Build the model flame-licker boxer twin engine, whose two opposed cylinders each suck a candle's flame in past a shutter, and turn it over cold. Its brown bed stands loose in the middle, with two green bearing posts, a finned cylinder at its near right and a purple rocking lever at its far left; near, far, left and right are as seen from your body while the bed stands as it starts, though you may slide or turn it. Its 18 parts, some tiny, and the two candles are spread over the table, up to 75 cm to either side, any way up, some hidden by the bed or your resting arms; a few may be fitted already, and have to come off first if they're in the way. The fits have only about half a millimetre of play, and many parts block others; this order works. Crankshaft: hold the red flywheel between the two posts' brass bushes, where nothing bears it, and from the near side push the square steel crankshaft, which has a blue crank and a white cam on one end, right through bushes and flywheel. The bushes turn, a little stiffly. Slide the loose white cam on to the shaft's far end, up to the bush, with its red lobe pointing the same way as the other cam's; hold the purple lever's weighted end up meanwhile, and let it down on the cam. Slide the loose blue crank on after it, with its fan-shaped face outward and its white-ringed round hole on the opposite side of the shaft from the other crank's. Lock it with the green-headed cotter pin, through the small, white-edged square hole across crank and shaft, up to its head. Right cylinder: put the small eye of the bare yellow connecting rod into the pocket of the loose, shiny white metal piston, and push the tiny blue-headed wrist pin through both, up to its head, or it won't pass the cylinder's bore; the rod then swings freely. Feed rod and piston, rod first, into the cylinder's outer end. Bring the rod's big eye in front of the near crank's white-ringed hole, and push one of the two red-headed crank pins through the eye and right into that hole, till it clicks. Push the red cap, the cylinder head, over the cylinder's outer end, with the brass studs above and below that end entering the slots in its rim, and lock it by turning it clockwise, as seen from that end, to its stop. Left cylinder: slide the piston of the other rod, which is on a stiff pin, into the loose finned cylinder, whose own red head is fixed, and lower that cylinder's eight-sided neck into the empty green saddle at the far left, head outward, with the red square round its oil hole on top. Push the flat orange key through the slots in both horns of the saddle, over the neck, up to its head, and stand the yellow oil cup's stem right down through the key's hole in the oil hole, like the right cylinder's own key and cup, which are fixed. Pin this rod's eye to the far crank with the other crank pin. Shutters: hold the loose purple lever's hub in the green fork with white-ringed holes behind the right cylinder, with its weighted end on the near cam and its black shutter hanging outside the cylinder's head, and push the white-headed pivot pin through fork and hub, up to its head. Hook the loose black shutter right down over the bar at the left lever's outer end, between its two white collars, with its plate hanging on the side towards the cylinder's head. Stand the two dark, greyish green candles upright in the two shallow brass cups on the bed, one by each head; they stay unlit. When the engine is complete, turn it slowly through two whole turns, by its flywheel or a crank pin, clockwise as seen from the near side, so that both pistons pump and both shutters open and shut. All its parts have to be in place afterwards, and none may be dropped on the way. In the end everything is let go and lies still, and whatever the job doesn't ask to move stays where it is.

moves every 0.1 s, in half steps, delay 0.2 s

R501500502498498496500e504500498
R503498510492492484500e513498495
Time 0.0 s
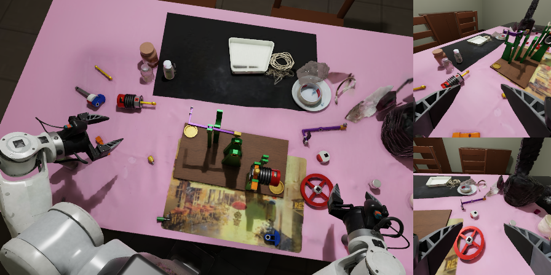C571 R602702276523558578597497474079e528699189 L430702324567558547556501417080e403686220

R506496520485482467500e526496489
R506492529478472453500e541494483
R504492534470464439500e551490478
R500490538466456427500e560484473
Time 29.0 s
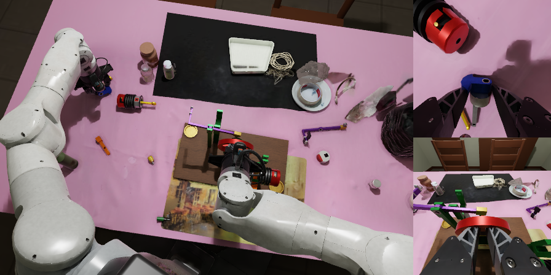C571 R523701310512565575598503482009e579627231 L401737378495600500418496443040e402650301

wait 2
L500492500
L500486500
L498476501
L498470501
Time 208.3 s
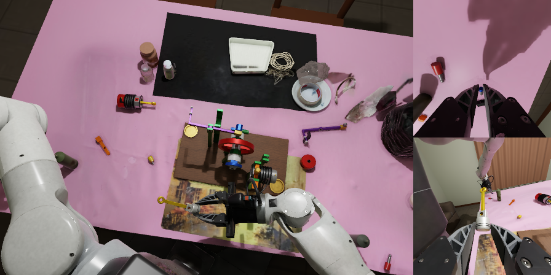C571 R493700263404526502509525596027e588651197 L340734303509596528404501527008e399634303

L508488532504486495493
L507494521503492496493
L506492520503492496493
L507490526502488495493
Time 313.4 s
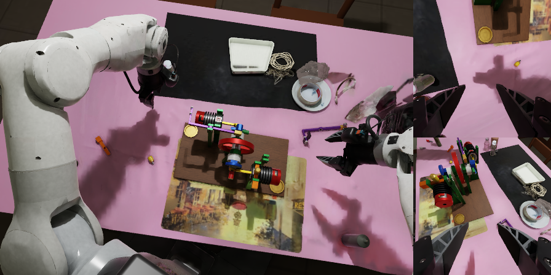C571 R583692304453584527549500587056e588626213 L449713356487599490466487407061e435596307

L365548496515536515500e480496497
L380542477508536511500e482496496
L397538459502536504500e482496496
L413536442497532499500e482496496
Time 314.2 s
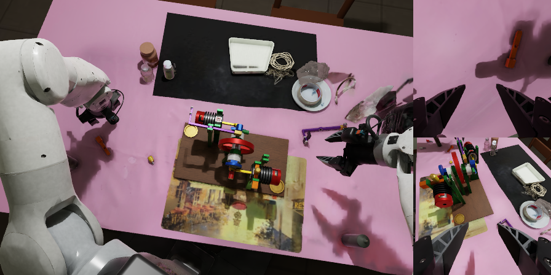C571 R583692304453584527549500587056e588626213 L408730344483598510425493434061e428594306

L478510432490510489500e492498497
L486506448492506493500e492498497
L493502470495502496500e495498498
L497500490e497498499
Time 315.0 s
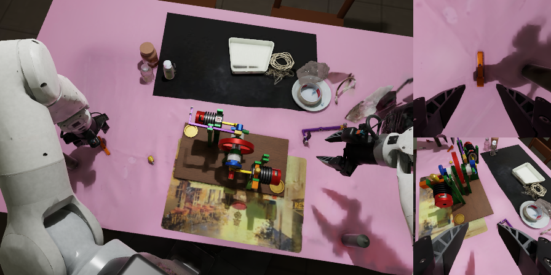C571 R583692304453584527549500587056e588626213 L403733329492600503420495441061e426594306

L501498502500500500466
L500500500500500500465
L500500500500500500479
hold
hold
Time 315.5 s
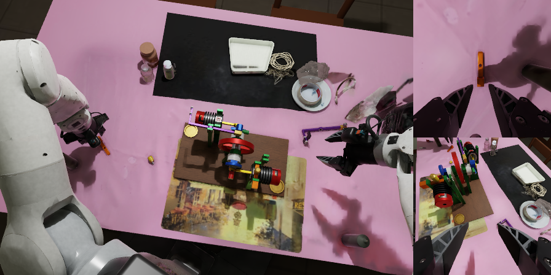C571 R583692304453584527549500587056e588626213 L404732329492600503420495441029e426594306

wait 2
L499510503504500498500
L499520503506500495500
L498518501504500495500
L498516501
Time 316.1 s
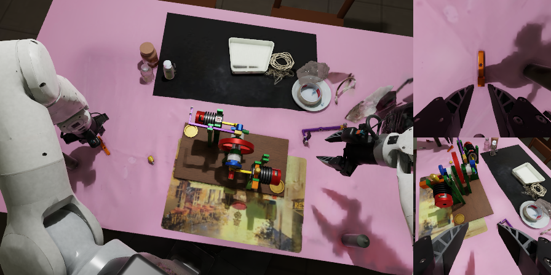C571 R583692304453584527549500587056e588626213 L404734330493600505419497441028e425595306

L500518504
L501520502
L499516503
L499514503
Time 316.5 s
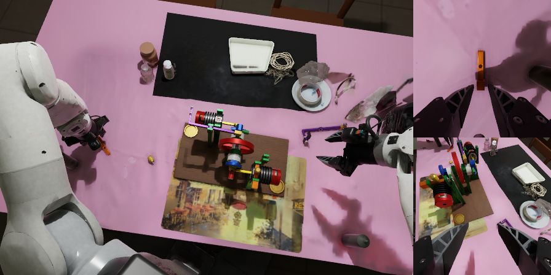C571 R583692304453584527549500587056e588626213 L403738330494600506419499441028e423598307

L499510503
L501508502
L501504502
hold
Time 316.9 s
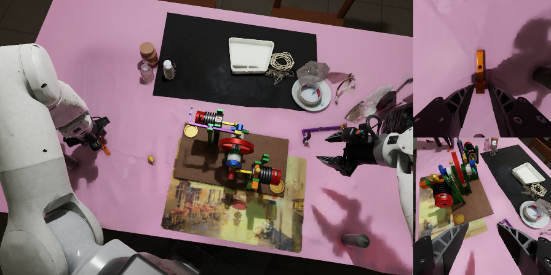C571 R583692304453584527549500587056e588626213 L403740330494600506419499441028e423600308

L501500502502500499472
L501500502502500499472
L500500500500500500485
L500500500500500500485
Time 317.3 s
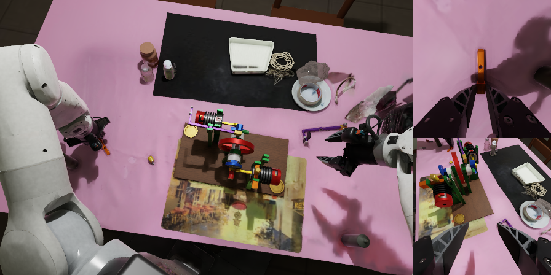C571 R583692304453584527549500587056e588626213 L403740330495600506419500441015e423600308

L500500500500500500485
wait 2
L500492500
L502484499
L502476499
L500472500
L497470499
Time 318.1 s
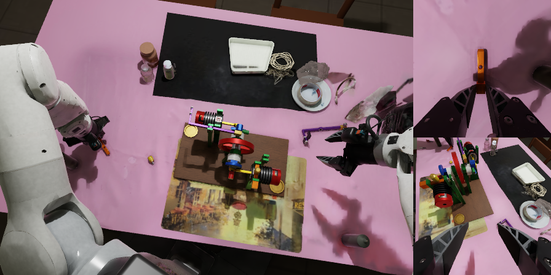C571 R583692304453584527549500587056e588626213 L403737330495600507420500441015e423598307

L499482498
L500494500
hold
hold
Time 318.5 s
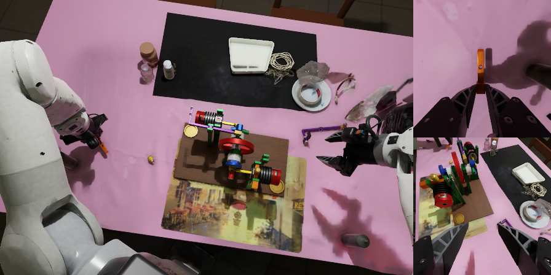C571 R583692304453584527549500587056e588626213 L403734330495600507420500441015e424595306

L508498507e503498501
L527496526498506501490e510500502
L560490554497514499490e520500503
L593484578497522499490e530500505
L623476592497528499490e537502506
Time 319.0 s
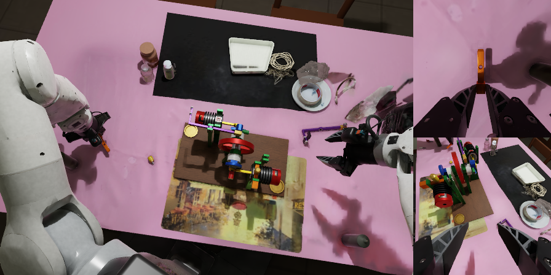C571 R583692304453584527549500587056e588626213 L408733334495600504417498444015e426595306

L650466595497532499490e542504507
L673454592497534499490e547504507
L687442580499536498490e550506505
L692430564499538498490e549506503
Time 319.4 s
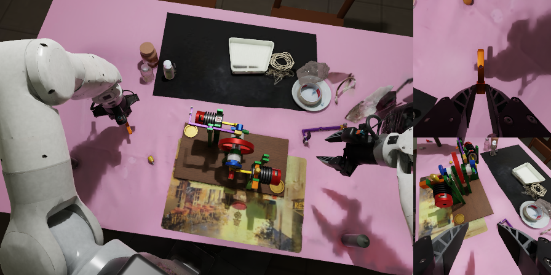C571 R583692304453584527549500587056e588626213 L431728349495600502408496460015e432595307

L685424547499536498490e548508502
L673422533500534496490e546508501
L650426519500530496490e540508499
L621434511501524497490e533506498
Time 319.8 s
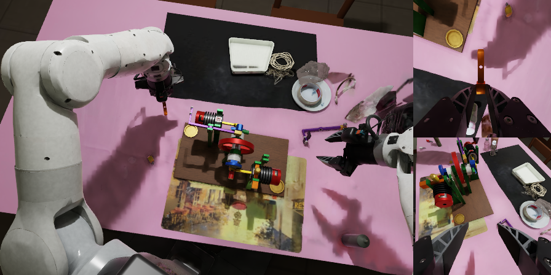C571 R583692304453584527549500587056e588626213 L467714361495600501401495485016e441596308

L590450504501518497490e524506499
L555470501501510497490e515504499
L522488500e506502499
L506498499
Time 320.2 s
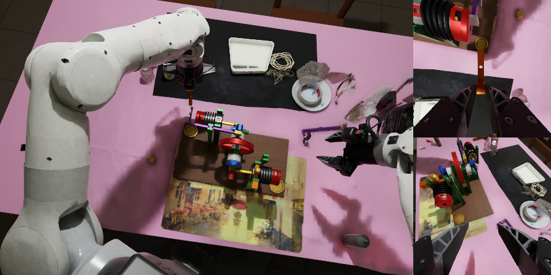C571 R583692304453584527549500587056e588626213 L489702363496600502400496501016e447597307

hold
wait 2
L518498500500504500490e508508503
L555498498500512500490e525524505
L598498494498520496490e542542507
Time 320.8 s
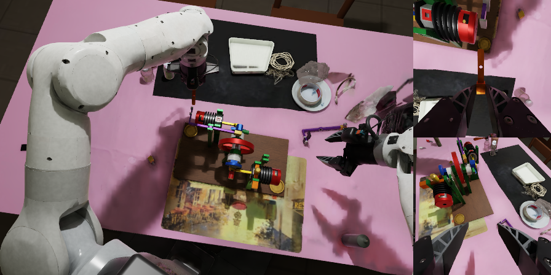C571 R583692304453584527549500587056e588626213 L491701362497600502400497503016e450599308

L617500486497522495490e551554507
L604502484497518495490e546554505
L569504484497512495490e530538502
L530504493e512516501
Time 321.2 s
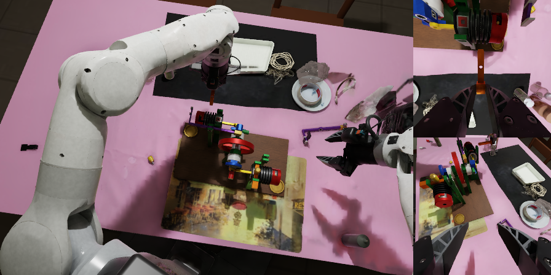C571 R583692304453584527549500587056e588626213 L511700360499600501401498517016e456606309

L504502500
hold
hold
hold
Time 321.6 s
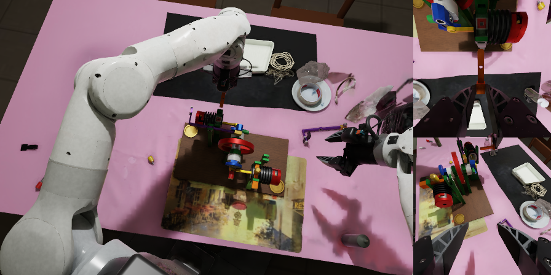C571 R583692304453584527549500587056e588626213 L515701359500600500402500519016e459609309

L499500498501500502490
L497500495500500504490
L498498492
L501498493502500504490
L498500492
L498500492502500504490
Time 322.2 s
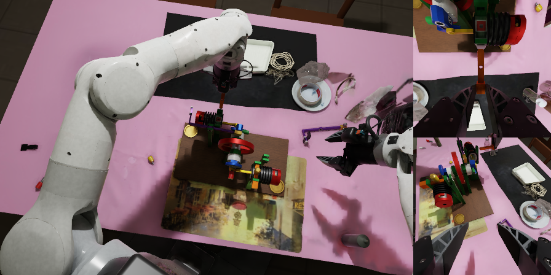C571 R583692304453584527549500587056e588626213 L515700359498600501402498518016e459609308

L498500496
hold
hold
hold
